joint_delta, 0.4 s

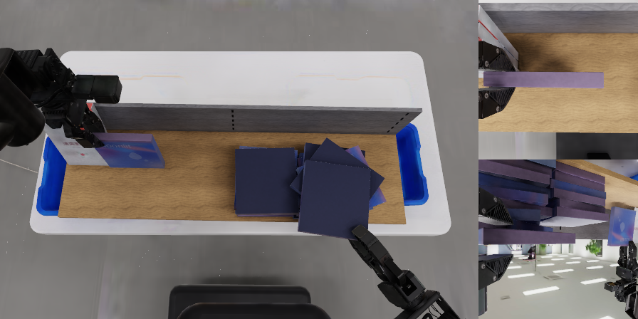R joints 82 -56 -22 -129 60 -5 -44, 244 -238 252, 80 60 0, 0 0 100, 38. L joints -97 65 -98 -102 12 36 -84, 444 331 262, -12 -10 -99, -99 0 12, 18. Camera 165 3 1002, 30 1 -95, 2 -100 0

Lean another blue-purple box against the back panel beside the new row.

R500500500500500500500462 L500500500500500500500482
